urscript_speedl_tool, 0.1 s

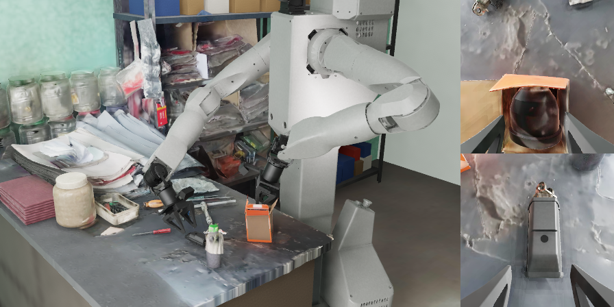R -139 843 1599, 55 70 -45, -64 1 -77, 53. L 93 757 1613, -38 93 2, 6 1 100, 53. Camera 885, 0 34 94, 100 0 0

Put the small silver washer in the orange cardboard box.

speedl(in_tool([0.006, -0.048, -0.074, 0.14, -0.38, -0.38]), a=5) # right
rq_move(102) # right
speedl(in_tool([0.000, 0.000, 0.000, -0.02, 0.01, 0.03]), a=5) # left
rq_move(100) # left
